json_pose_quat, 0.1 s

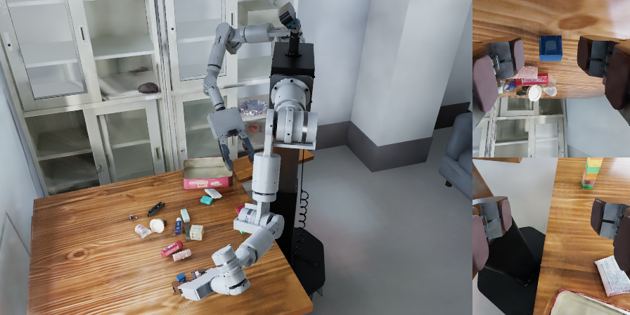R 199 52 177, -43 62 -65, 84 53 -5, 101. L 351 643 37, 53 -54 -66, 73 68 2, 75. Base. Camera 17 1723 1367, 10 -82 -56, -99 -13 0
{"right": {"position": [0.199, 0.052, 0.177], "rotation": [0.377, -0.448, -0.790, -0.180], "gripper": 0.101}, "left": {"position": [0.351, 0.643, 0.037], "rotation": [0.385, 0.367, 0.832, -0.156], "gripper": 0.075}, "base": [0.000, 0.000, 0.000]}

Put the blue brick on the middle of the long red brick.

{"right": {"rotation": [0.377, -0.448, -0.790, -0.181]}, "left": {"position": [0.342, 0.652, 0.048], "gripper": 0.074}}
